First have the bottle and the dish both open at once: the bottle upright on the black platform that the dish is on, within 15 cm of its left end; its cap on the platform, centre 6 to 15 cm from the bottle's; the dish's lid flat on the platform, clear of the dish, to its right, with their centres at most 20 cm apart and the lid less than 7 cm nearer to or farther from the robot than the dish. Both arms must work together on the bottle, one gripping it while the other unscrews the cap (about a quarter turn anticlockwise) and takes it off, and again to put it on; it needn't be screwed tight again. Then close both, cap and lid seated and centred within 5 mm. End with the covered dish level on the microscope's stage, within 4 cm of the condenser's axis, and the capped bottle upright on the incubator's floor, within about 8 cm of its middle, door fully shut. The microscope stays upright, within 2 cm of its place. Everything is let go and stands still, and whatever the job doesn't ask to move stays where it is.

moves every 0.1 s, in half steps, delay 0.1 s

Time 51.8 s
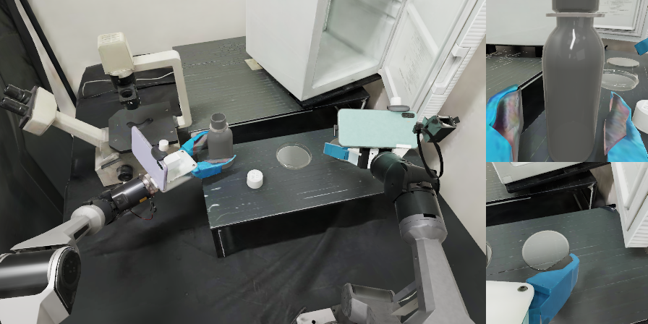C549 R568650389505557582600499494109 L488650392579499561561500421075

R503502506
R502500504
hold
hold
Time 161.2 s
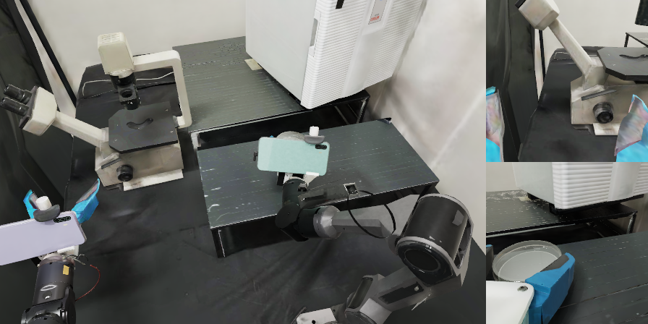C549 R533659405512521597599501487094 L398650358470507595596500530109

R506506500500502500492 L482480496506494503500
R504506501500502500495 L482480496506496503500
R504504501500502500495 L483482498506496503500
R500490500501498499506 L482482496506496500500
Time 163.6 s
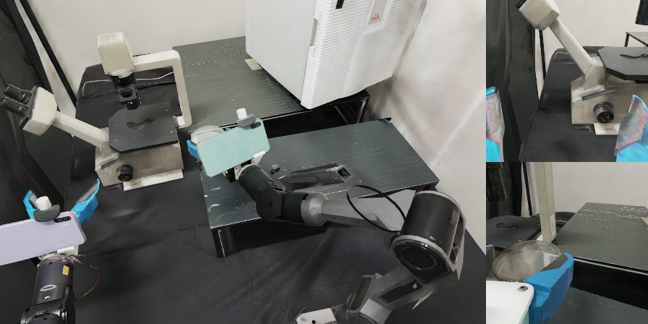C549 R474647395450519584586500551093 L398650358470507595596500530109

R408490481500480503500 L482482496506494503500
R432490485499484501500 L482482496506496500500
R443492487499486501500 L484482496504496501500
R447492489500488503500 L483482498506496500500
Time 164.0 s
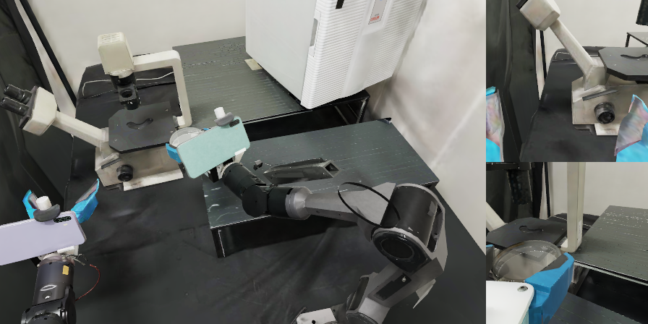C549 R461646393441520578580499560093 L398650358470507595595500530109

R450492491500490503500 L483480498506496503500
R456492491500492503500 L482480496506494503500
R462492491500492503500 L482480496506494503500
R467492491500494503500 L482478496506494503500
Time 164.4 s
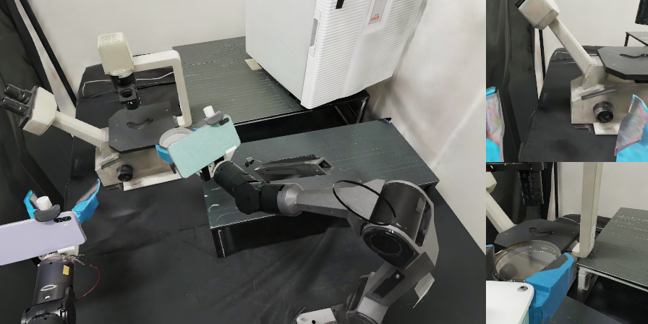C549 R455646392438519576577499564093 L398650358470507595595500530109

R472492492500494503500 L482480496507496501500
R472492492 L483480498507496501500
R474490492 L482480496507496501500
R479490493499496501500 L483480498506496503500
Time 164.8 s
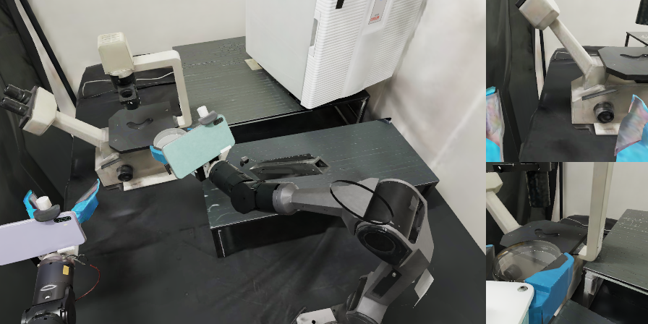C549 R452646392436519574575499566093 L398650358470507595595500530109

R480492495 L483480498506496503500
R486496498 L483480498506494503500
R490496499 L483480498506494503500
R493496499 L483480498506496503500
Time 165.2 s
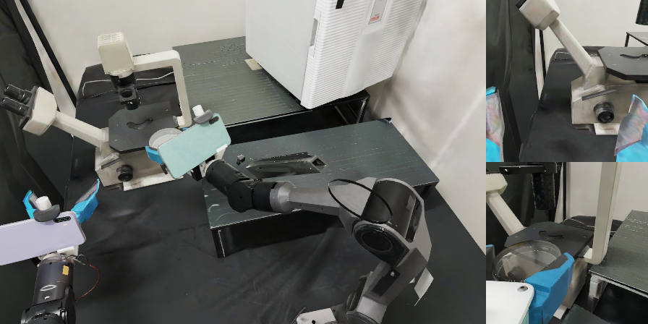C549 R449645391434519573574499567093 L398650358470507595595500530109

R493496499 L482480496506496500500
R493494499 L482480496506496500500
R494494497 L483482498507494501500
R494494497 L483480498506494503500
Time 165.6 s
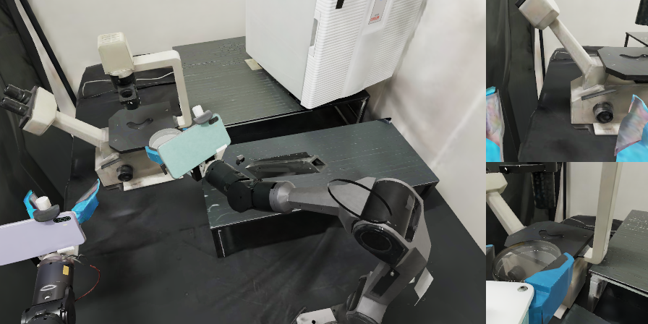C549 R449646391435520573574499567093 L398650358470507595596500530109

R494494497 L482480496506494503500
R494494497 L482480496506496503500
R494494500 L483480498506496503500
R494494500 L482480496506496500500
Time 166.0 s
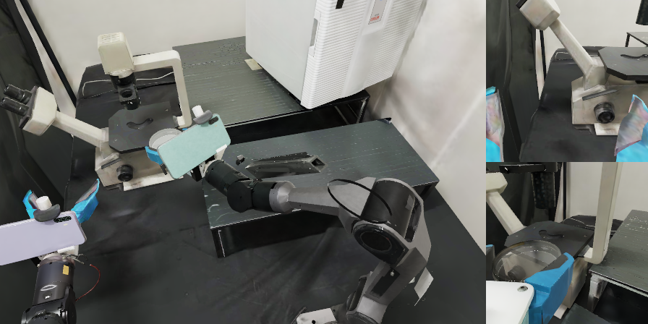C549 R449646391435520573574499567093 L398650358470507595595500530109

R496494499 L482480496507496501500
R496496499 L482480496507494501500
R496498499 L483480498506494503500
R496498499 L482480496506494503500
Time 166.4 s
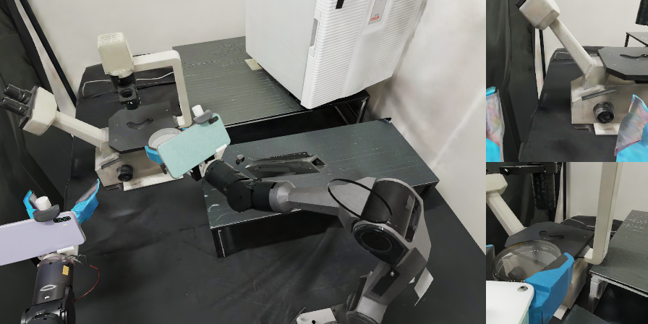C549 R449645391435519573574499567093 L398650358470507595595500530109

R496496499 L483480498506496503500
R496496499 L484480496506496503500
R496496499 L484480496507496501500
R496496499 L483480498507496501500
R496496499 L482480496506496500500
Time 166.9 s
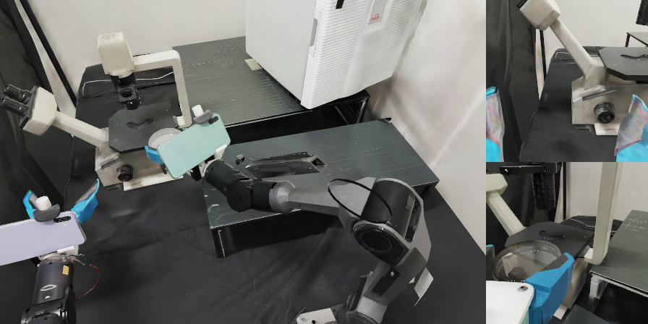C549 R449645391435519573574499567093 L398650358470507595595500530109

R496498499 L484480496506496503500
R496496499 L483480498506496503500
L482480496506494503500
L482480496506494503500
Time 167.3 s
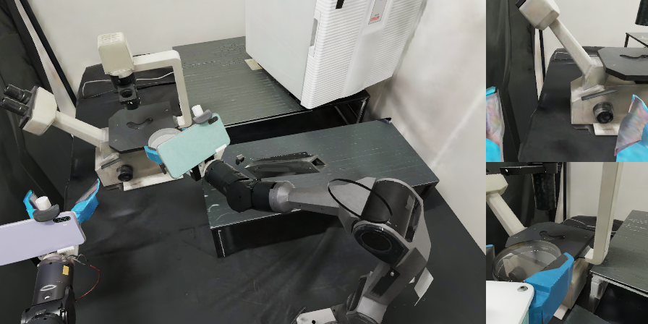C549 R449645391434519573574499567093 L398650358470507595595500530109

L482480496506494503500
L483480498506496503500
L483482498506496503500
L483480498506496503500
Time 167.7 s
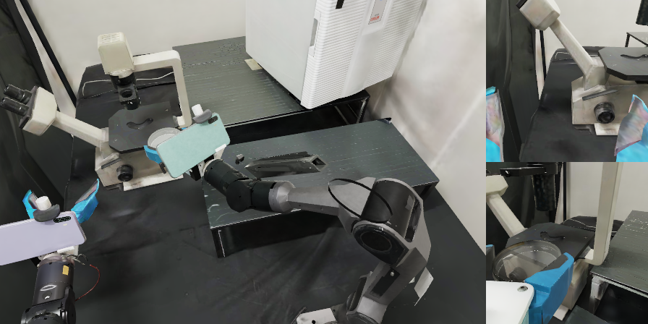C549 R449645391434519573574500567093 L398650358470507595595500530109

L484480496507496501500
L483480498506496500500
R490500510 L483480498506496500500
R481500523 L482482496506494503500
R463500542 L482480496506494503500
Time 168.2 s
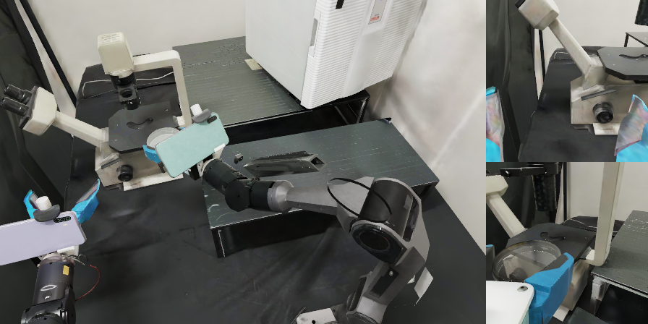C549 R447645391434519573574500567093 L398650358471507595596500530109

R452502556 L482480496506494503500
R453502563 L483480498506496503500
R452500565 L483480498506496503500
R448500566503498500500 L483480498506496503500
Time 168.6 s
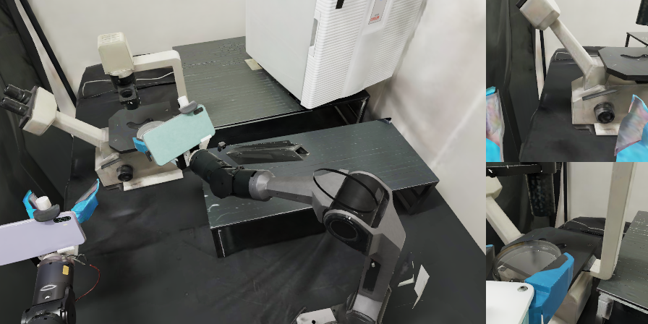C549 R439646399434520573574502567093 L398650358470507595595500530109

R449498565 L483480498507496501500
R451504566 L483480498507496501500
R451510566501498499500 L483480498507496501500
R455512562 L483480498506494503500
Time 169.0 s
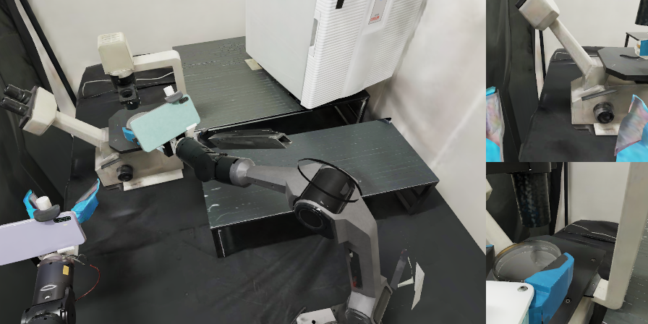C549 R429647410433519572573501568093 L398650358470507595595500530109

R470526549 L483482498506494503500
R482536536500504500500 L482482496506494503500
R493526521 L482482496504496501500
R500508514 L484482496504496501500
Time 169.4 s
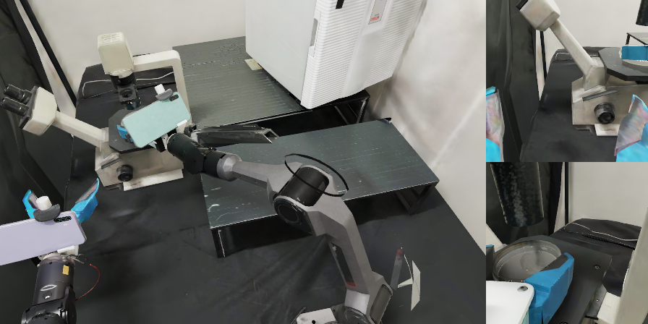C549 R423652417433520572573500568093 L398649358470507595595501530109

R504502510501502501520 L482482496506496500500
R504502507500502500520 L482480496507496501500
R504500507501502501510 L482480496507494501500
R506496506 L483478498506494503500
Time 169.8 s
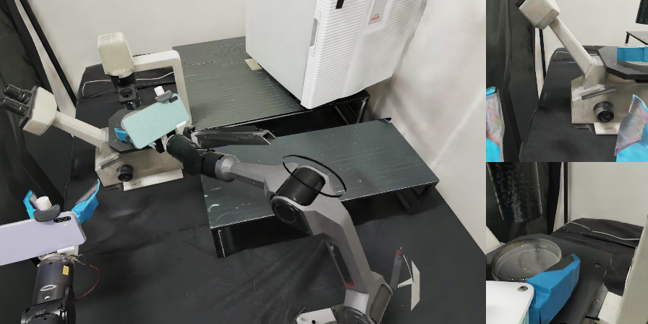C549 R422653417433520572573500568111 L398650358470508595595500530109

R506496506 L483478498506496503500
R506496506 L483480498506496503500
R514488497 L482480496507496501500
R522482488 L483480498507496501500
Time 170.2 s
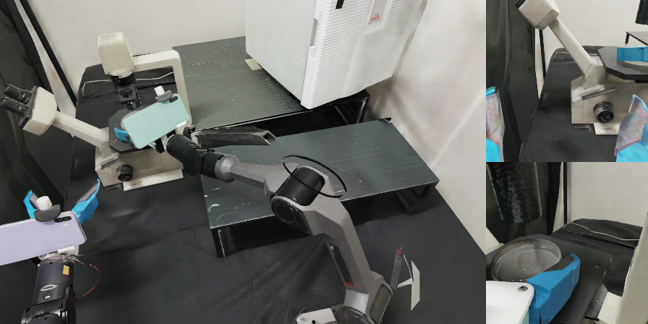C549 R422653417433519572573500568112 L398650358470507595595500530109

R539470468 L483478498507494501500
R551458452501500501500 L484480496506494503500
R554450449 L482480496506496503500
R557452443 L482480496506496503500
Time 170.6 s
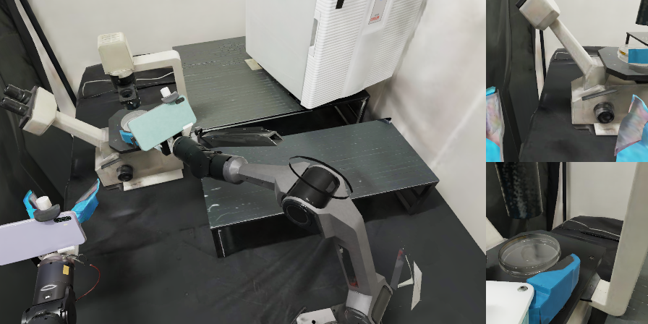C549 R428651412434521572574500568112 L398650358470507595595500530109

R559462441 L484480496506496500500
R561470439 L484480496506496503500
R557474443 L483480498506494503500
R550476451501500501500 L482480496506494503500
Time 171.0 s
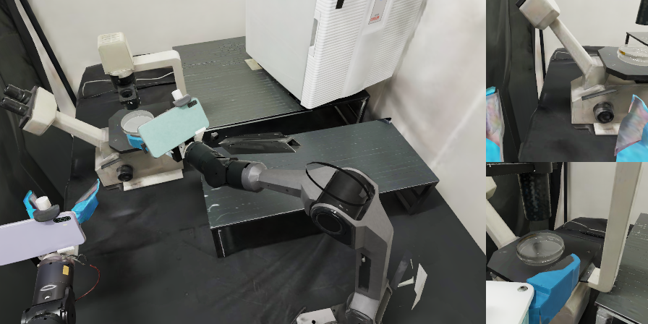C549 R437646402434520572573500568112 L398650358470507595595500530109

R541478459 L482480496506496503500
R536482468 L482480496507496501500
R532486475501500501500 L482480496507496501500
R529488481 L483480498507496501500
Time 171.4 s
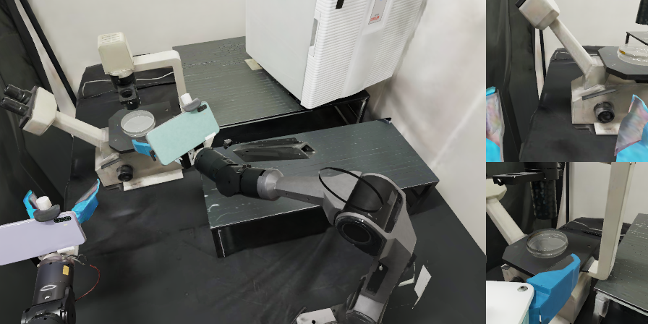C549 R443643395433520571573500568112 L398650358470507595595500530109

R521490487 L484480496506494503500
R517490488 L484480496506494503500
R517490488 L482480496506494503500
R518490487 L482482496504496501500
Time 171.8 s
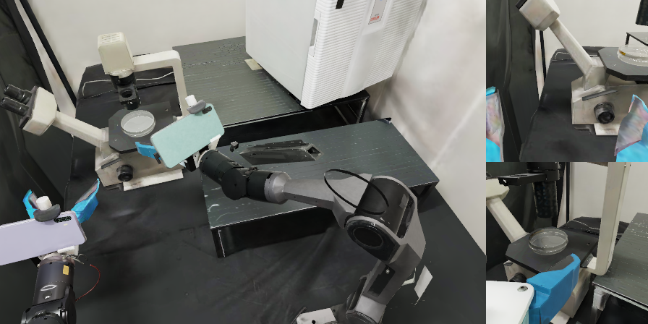C549 R446642393433520571573500569112 L398649358470507595595501530109

R519490485503500503500 L484482496504496501500
R520490488 L483482498506496500500
R515490493 L482480496507494501500
R510490496 L482478496507494501500
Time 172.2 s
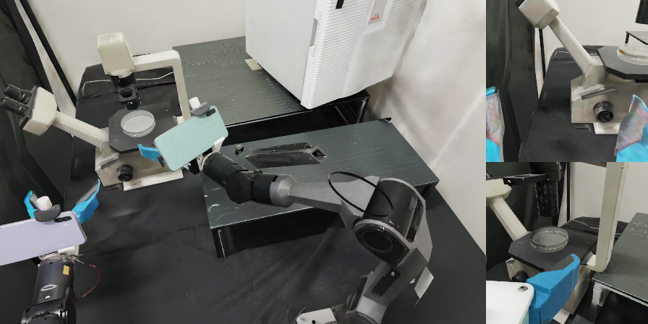C549 R448642391433520571572500569112 L398650358470508595595500530109

R507490498 L482478496506494503500
R507492498 L482478496506496503500
R507492498 L483478498506496503500
R507492498 L482478496507496501500
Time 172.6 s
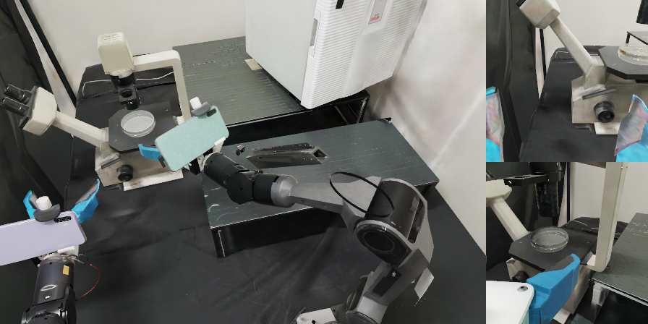C549 R448642391432520571572500569112 L398650358470508595595500530109

R507492498 L482478496507496501500
R507492498 L482478496507494501500
R504492498 L483476498506494503500
R503496500 L483478498507496504500
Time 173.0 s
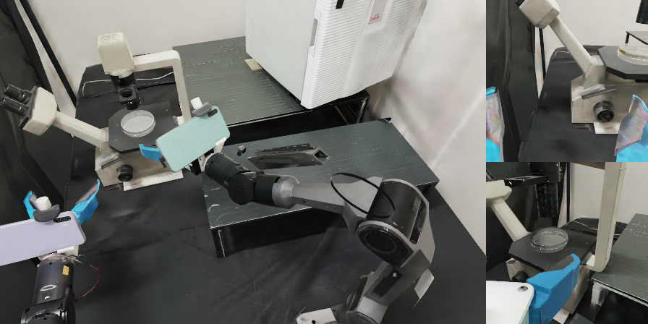C549 R448641391432519571573500569112 L398650358470508595595500530109

L483478498506496503500
L483478498507496501500
L483478498507496501500
L482478496507494501500
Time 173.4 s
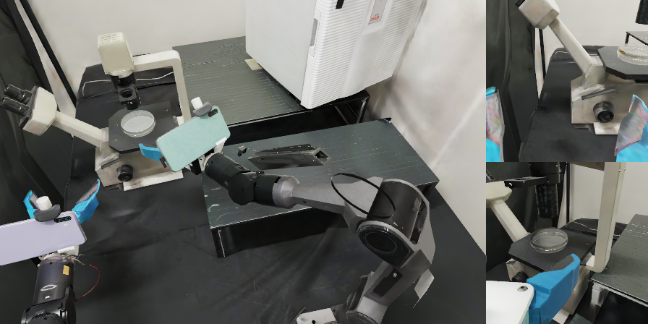C549 R448641391432519571573500569112 L398650358470508595595500530109

L482478496506494503500
L482478496506494503500
L483478498506496503500
L483478498506496503500
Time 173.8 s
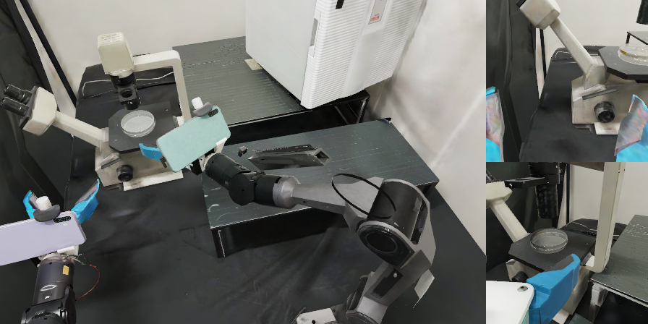C549 R449641391432519571573500569112 L398650358470508595595500530109

L483478498506496503500
L483478498507496501500
L483478498507496501500
L483478498507496501500
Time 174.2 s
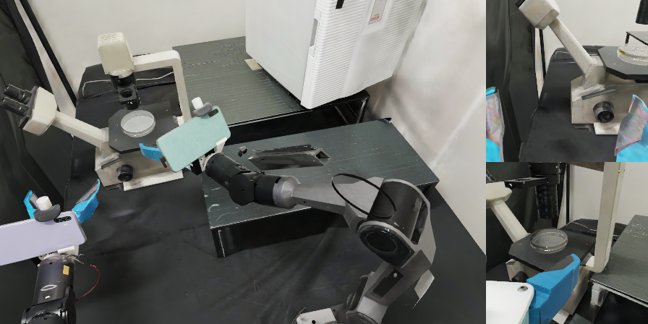C549 R449641391432519571573500569112 L398650358470508595595500530109

L482478496506494503500
L482478496506494503500
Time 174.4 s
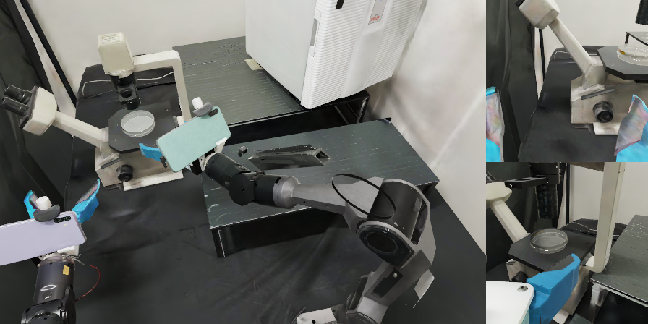C549 R449641391432519571573500569112 L398650358470508595595500530109

done
